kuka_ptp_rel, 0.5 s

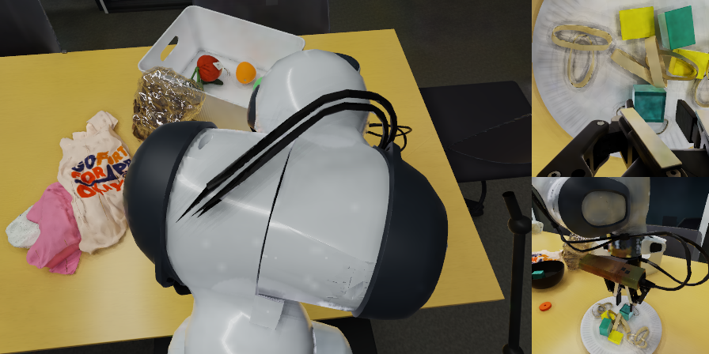R joints -15 1 -12 -144 3 145 -25, 411 -216 52, 0 0 -100, 10 100 0, 44. Camera -7 -8 820, 47 -9 -88, -19 -98 0

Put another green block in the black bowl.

PTP_REL {A1 0.07, A2 1.56, A3 0.11, A4 -0.09, A5 0.75, A6 1.60, A7 -0.46}
GRIP(43.6)
